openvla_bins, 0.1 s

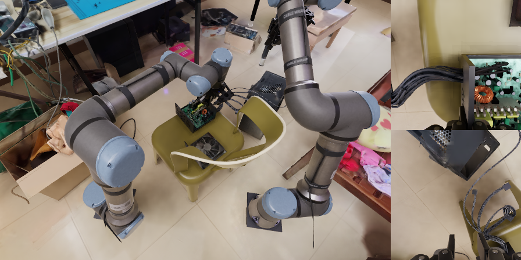R 335 -389 909, -29 54 79, 14 84 -52, 30. L 61 -132 986, -11 42 90, -79 51 -34, 5. Camera 1225, 1 -52 -85

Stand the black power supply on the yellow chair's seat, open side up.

128 128 128 128 128 128 88 128 128 128 128 128 128 1
